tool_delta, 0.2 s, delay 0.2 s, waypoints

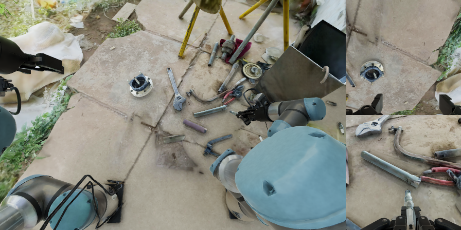R 353 707 324, -35 88 32, 69 1 73, 14. L -350 373 303, -1 90 44, -100 0 -2, 88. Camera 782, 3 91 41, 100 -3 0

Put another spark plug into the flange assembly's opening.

R594476438509447464486
